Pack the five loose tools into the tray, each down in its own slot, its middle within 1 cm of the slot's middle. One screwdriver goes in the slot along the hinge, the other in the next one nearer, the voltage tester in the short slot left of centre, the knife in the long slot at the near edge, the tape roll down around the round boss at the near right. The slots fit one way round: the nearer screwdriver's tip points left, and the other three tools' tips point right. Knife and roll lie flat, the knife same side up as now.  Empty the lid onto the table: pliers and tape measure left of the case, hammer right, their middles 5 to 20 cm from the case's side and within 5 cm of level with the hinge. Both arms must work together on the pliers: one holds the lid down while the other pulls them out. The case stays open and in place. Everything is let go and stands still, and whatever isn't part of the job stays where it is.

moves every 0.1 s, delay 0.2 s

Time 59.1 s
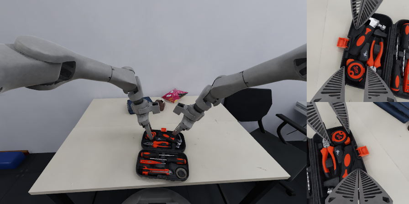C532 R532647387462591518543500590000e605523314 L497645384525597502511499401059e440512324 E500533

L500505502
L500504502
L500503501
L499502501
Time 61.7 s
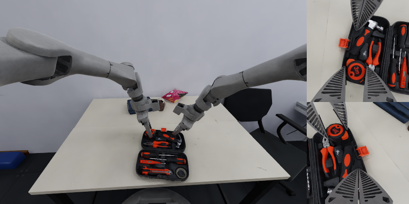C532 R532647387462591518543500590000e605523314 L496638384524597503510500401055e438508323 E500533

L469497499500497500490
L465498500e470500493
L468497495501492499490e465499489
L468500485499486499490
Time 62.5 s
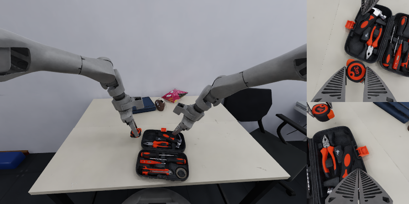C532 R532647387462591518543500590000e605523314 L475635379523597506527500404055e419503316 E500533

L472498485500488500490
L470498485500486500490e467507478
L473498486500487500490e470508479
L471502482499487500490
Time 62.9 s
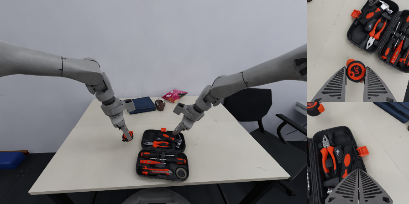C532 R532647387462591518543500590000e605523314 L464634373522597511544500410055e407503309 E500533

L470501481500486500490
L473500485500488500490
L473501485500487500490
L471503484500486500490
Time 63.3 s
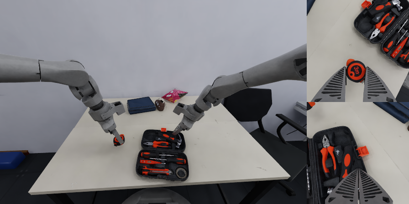C532 R532647387462591518543500590000e605523314 L453635366519597514560500420055e397506300 E500533

L477503488500489500490
L488511494500495500490
L495517498
L498519499
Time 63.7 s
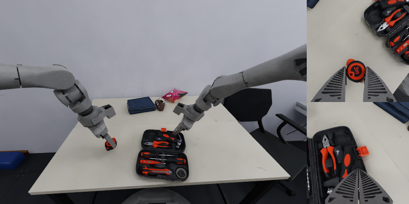C532 R532647387462591518543500590000e605523314 L444636361517597517571500430055e390508292 E500533

L498513500
L499511500
L500510501
L499509501
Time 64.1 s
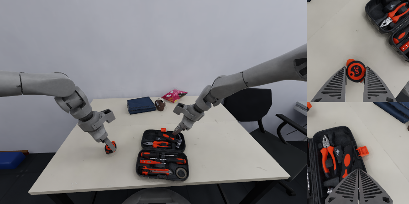C532 R532647387462591518543500590000e605523314 L443642360517597517572500430055e390510293 E500533

L499508501
L499506501
L499505502
L499505502
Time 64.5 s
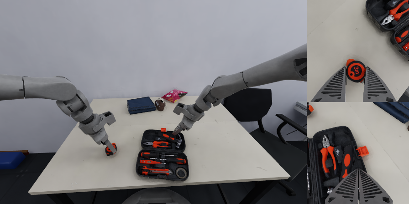C532 R532647387462591518543500590000e605523314 L444646360517597517572499430055e391512294 E500533

L499504501
L499504501
L499504502
L499503502501500500514
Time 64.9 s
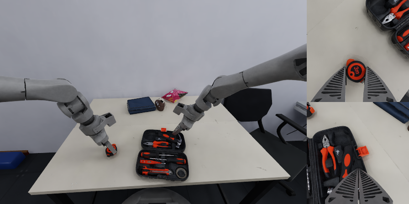C532 R532647387462591518543500590000e605523314 L444647360517597517572499430055e391513294 E500533

L499501502501500500512
L499500501500500500511e502497501
hold
L501497504
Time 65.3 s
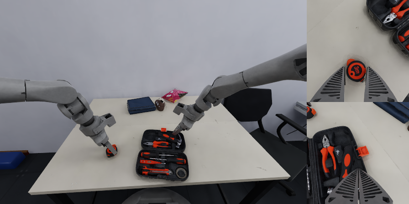C532 R532647387462591518543500590000e605523314 L443649360517597517572500430063e391513294 E500533

L501499501
hold
hold
hold
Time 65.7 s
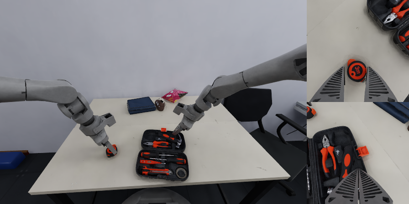C532 R532647387462591518543500590000e605523314 L443648361517597517572500430064e391512295 E500533

hold
hold
L503485500
R500502499 L506471501500501500500
L505470503
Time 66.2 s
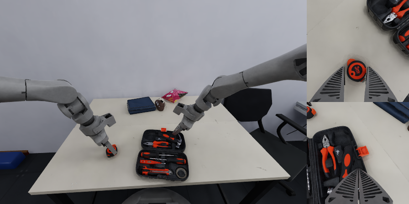C532 R532647387462591518543500590000e605523314 L444647360517597517572499430064e391512295 E500533

L517483503501507500500
L530493504501513500500
L532497504501513499500
L533499504500512499460
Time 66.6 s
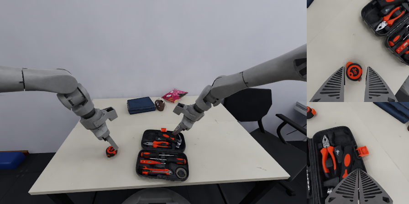C532 R532647387462591518543500590000e605523314 L449639361519597516567500426064e392508295 E500533

L534501505500513500460
L534501505501513500470
L534501504500513499500e517504518
L536501505500514499500e519505519
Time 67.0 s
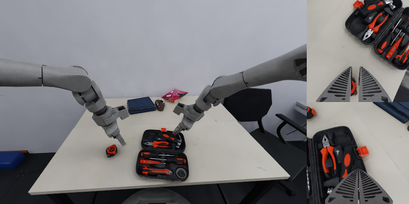C532 R532647387462591518543500590000e605523314 L462638363522597513553499415020e399507302 E500533

L533504502500513500500
L534503502500513500500
L536501504500513499500
L535501505500513499500
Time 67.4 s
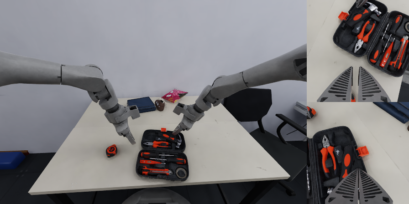C532 R532647387462591518543500590000e605523314 L475638365525596509537499407017e406507309 E500533

L535501505501513499500
L536501504501514499500e525506515
L534501503500513499500
L534503503500512500500
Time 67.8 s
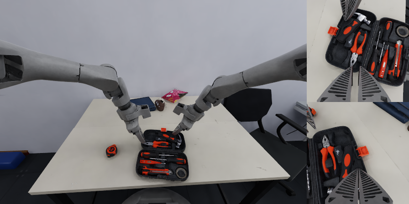C532 R532647387462591518543500590000e605523314 L489638367528596505520499402017e416507315 E500533

L537502504500513500500
L536501504500513499500
L535501504501513499500e527509510
L533502503501512499500
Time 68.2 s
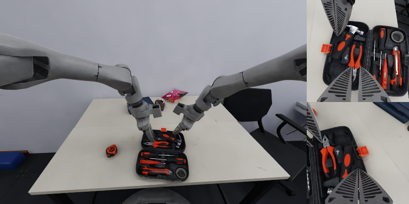C532 R532647387462591518543500590000e605523314 L502638369529596500502499400017e427509320 E500533

L529503501500511499500
L521502502500508500500
L517504502500506500500
L514506501500505500500
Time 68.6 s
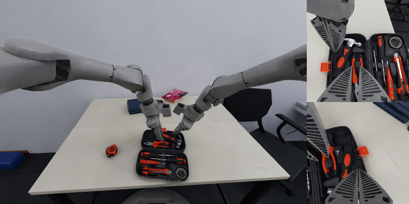C532 R532647387462591518543500590000e605523314 L514638370530595496487500401017e437511323 E500533

L512506501500505500500
L510505501500504500500
L508504500500503500500
L506504500
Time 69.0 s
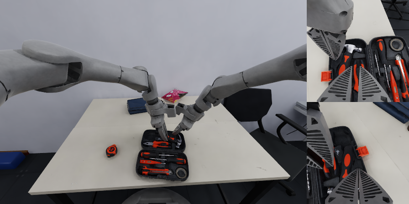C532 R532647387462591518543500590000e605523314 L519639371530595494480500402017e443513325 E500533

L505504501500502500500
L504504501500503500500
L504503500
L504503500500502500500
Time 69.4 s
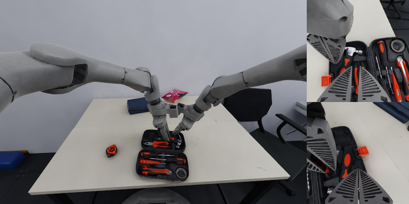C532 R532647387462591518543500590000e605523314 L522640371530595493477500403017e446514325 E500533

L503503500
L501502501
hold
hold
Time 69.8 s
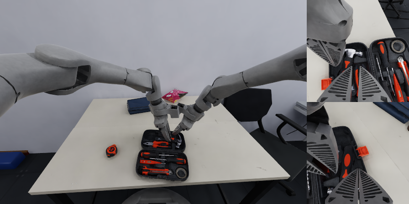C532 R532647387462591518543500590000e605523314 L523640371530595492475500403017e447515325 E500533

hold
hold
hold
hold
hold
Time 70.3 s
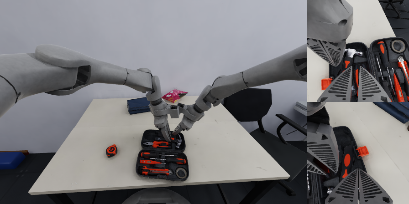C532 R532647387462591518543500590000e605523314 L523641372530595492475500403017e447515325 E500533

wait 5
L500505500
L499510500
L499512500
L500512501
L500511501
L500510500
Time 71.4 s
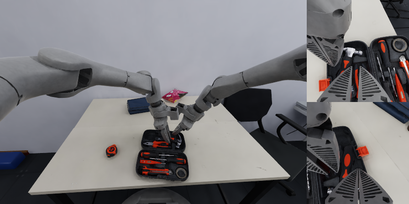C532 R532647387462591518543500590000e605523314 L523644371530595492474500403017e448517325 E500533

L500508501
L500506501
L500506501
L500506501
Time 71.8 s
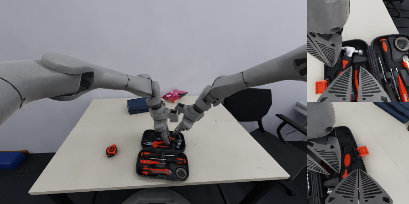C532 R532647387462591518543500590000e605523314 L523647371530595492474500403017e448519326 E500533

L500506501
L500504502
L500503502
L500503501
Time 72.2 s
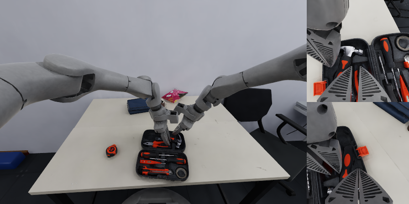C532 R532647387462591518543500590000e605523314 L523649371530595492474500403017e449520326 E500533

L500502501
L499501501
L499501501501500500483
L500501501501500500483
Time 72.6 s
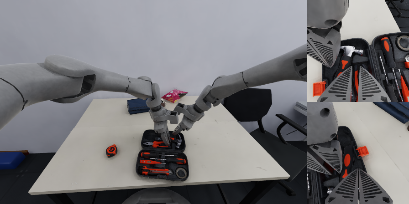C532 R532647387462591518543500590000e605523314 L523649371530595492475500403017e449521326 E500533

L499501500500500500489
L499501500500500500489
L499500500500500500489
L499500500
L500501500
L500501500
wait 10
L500500500
L500499500
L500498500
L500496500
L500494500
R501502499 L500492500
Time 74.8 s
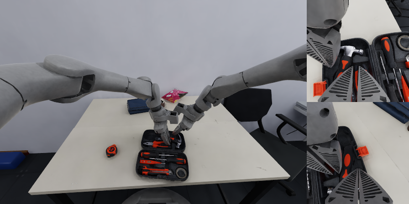C532 R532647387462591519543500590000e605523314 L523649371530595492474500403012e449521326 E500533

R501502499 L500485500
R501502499 L500479500
R501502499 L493471502
R501501499 L486465503
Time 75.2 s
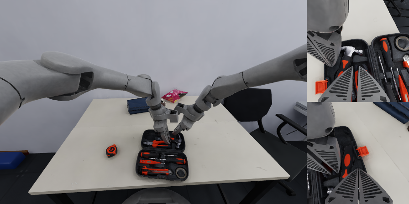C532 R531647387462590519543500590000e605523314 L523646371530595492474500403012e447518325 E500533

R501501499 L474475505
R501502499 L467488506500499500490
R501502499 L474496504
R501502499 L480496504500491499490e474500496
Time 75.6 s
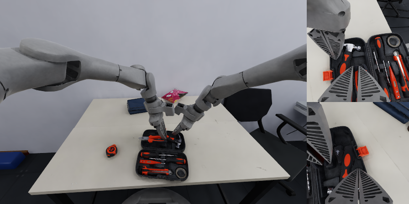C532 R531647387462590519543500590000e605523314 L515637372530595492475500403012e441512324 E500533

R501501499 L480497503501484499490e468500494
R501501499 L475500502500480500490
R501502499 L475499501500481500490
R501502499 L475498503500481499490
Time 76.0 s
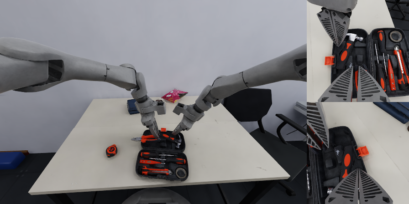C532 R531647387462590519543500590000e605523314 L506637373530595497490500401012e430511322 E500533

R501501499 L475499502500481499490
R501501499 L475499502500480500490
R501502499 L475499502500480500490
R501502499 L474500502500481500490
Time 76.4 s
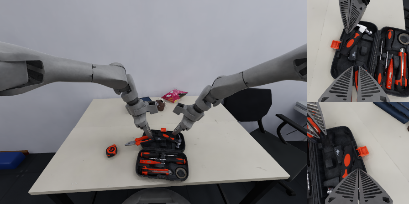C532 R531647387462590519543500590000e605523314 L496636374531595506517500401012e420512318 E500533

R501501499 L474501501500481500490
R501501499 L475501501500481500490e478513489
R501502499 L474501501499481500490
R501502499 L473503499499481500490
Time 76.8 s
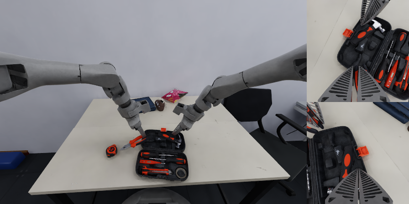C532 R531647387462590519543500590000e605523314 L486636375528595514543501410012e411514314 E500533

R501501499 L473502501500481500490
R501501499 L474501502500481500490
R501502499 L474501502500481500490
R501502499 L478503503500482500490
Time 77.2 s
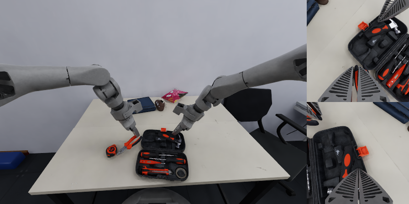C532 R531647387462590519543500590000e605523314 L476637375524595521566500425012e404518309 E500533

R501501499 L481505504501483500490
R501502499 L489513504501491500490
R501502499 L496518501e500506501
R501501499 L500518500
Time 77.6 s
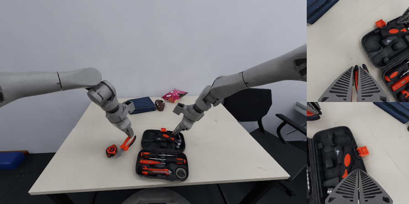C532 R531647387462590519543500590000e605523314 L468639376518595525582500442012e400521306 E500533

R501501499 L502509503
R501502499 L502507503
R501502499 L502508501
R501501499 L502508501
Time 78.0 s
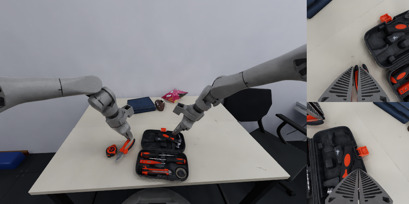C532 R531647387462591519543500590000e605523314 L466645376517595526582501443012e400523306 E500533

R501501499 L503506502
R501502499 L503504502
R501502499 L502503502
R501501499 L502504502
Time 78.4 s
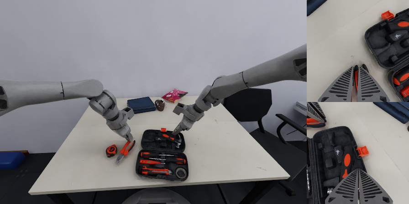C532 R531647387462591519543500590000e605523314 L467648376517595526582501443012e401524307 E500533

R501501499 L502503502
R501502499 L502502501
R501502499 L502502502
R501501499 L502501502500500499514
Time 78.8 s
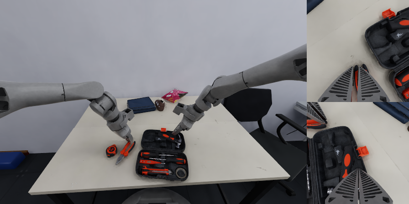C532 R531647387462591519543500590000e605523314 L467650376517595525582501443012e401525307 E500533

R501501499 L502500502500500499512
R501502499 L502499502500500500511
R501502499 L502498502
R501501499 L502498501
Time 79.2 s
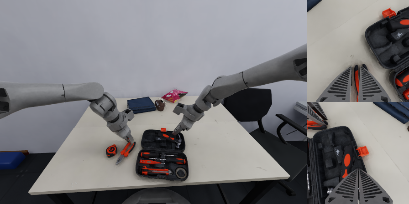C532 R531647387462591519543500590000e605523314 L467651376518595525582500443021e401526307 E500533

R501501499 L501498501
R501502499 L501499501
R501502499
R501502499
R501501499
R501501499
R501502499
R501502499
R501502499
R501501499
R501501499
R501502499
R501502499
R501501499
R501502499
R503487498 L500481500
R504473497 L501461500
R504475498499507500500 L508465502502505499500
